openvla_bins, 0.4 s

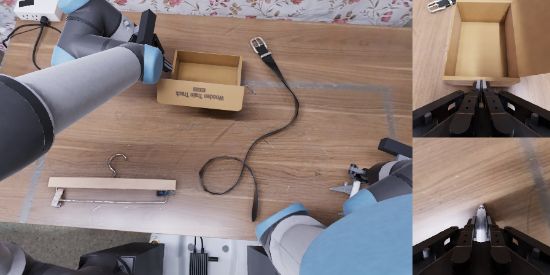R 420 113 718, 8 16 98, 91 39 -14, 16. L -118 -209 777, 55 30 78, -8 95 -30, 1. Camera 748, 0 -31 -95

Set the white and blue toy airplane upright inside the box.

128 118 100 128 128 128 0 128 128 128 128 128 128 0
